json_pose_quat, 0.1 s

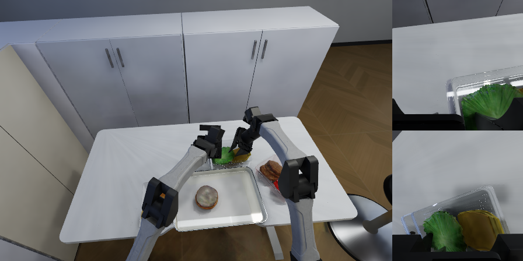R 480 -159 72, 28 37 -89, -36 -82 -45, 35. L 500 -46 46, 68 -11 -73, -16 -99 0, 60. Camera -63 48 824, 68 -4 -73, -9 -100 -3
{"right": {"position": [0.480, -0.159, 0.072], "rotation": [0.217, -0.948, 0.211, -0.098], "gripper": 0.035}, "left": {"position": [0.500, -0.046, 0.046], "rotation": [0.028, 0.926, -0.078, 0.369], "gripper": 0.060}}

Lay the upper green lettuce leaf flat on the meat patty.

{"right": {"position": [0.480, -0.144, 0.075], "rotation": [0.251, -0.940, 0.214, -0.091]}, "left": {"position": [0.499, -0.046, 0.045], "rotation": [0.024, 0.928, -0.081, 0.363]}}
